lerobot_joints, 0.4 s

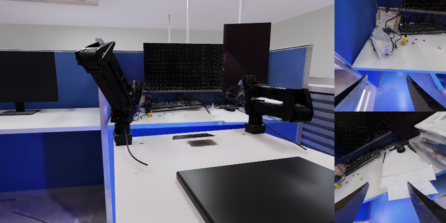R joints -6 1 3 -19 5 23, 230 -341 123, 93 -16 -32, -27 -89 -35, 86. L joints -32 49 1 21 -25 -13, 258 232 86, 90 -8 -42, -6 -100 6, 86. Camera -847 330 293, 95 -24 -19, -24 -97 0
{"right_j1.pos": -5.6, "right_j2.pos": 1.4, "right_j3.pos": 2.8, "right_j4.pos": -18.9, "right_j5.pos": 5.3, "right_j6.pos": 22.6, "right_grip.pos": 100, "left_j1.pos": -31.8, "left_j2.pos": 48.6, "left_j3.pos": 1.4, "left_j4.pos": 21.4, "left_j5.pos": -24.6, "left_j6.pos": -13.2, "left_grip.pos": 100}

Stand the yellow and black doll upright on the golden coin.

{"right_j1.pos": -5.6, "right_j2.pos": 1.4, "right_j3.pos": 2.8, "right_j4.pos": -18.9, "right_j5.pos": 5.3, "right_j6.pos": 22.6, "right_grip.pos": 100, "left_j1.pos": -36.2, "left_j2.pos": 64.4, "left_j3.pos": 11.4, "left_j4.pos": 22.8, "left_j5.pos": -31.0, "left_j6.pos": -18.3, "left_grip.pos": 76}
